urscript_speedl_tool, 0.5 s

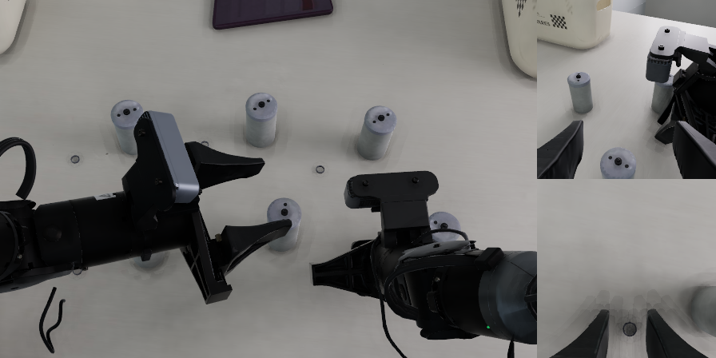R 139 677 259, -5 89 45, 100 0 9, 27. L 11 562 272, 90 28 34, 35 -1 -94, 63. Camera 701, 3 89 46, 100 -3 0

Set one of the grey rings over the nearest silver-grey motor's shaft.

speedl(in_tool([-0.014, -0.002, 0.010, 0.00, 0.00, 0.00]), a=5) # right
rq_move(186) # right
speedl(in_tool([0.000, 0.000, 0.000, 0.00, 0.00, 0.00]), a=5) # left
rq_move(96) # left
